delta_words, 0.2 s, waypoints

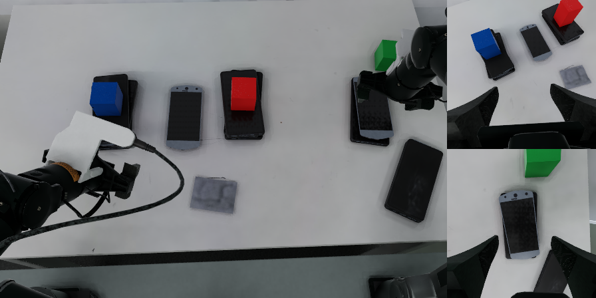R 325 660 391, 5 98 18, 98 -1 -19, 92. L -190 610 238, 20 83 53, 94 0 -35, 93. Camera 728, 1 92 40, 100 -1 0

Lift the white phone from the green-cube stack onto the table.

R left 7 up 9 away 6 tipaway 1 ccw 1 open 1 L right 0 tipaway 0 open 1
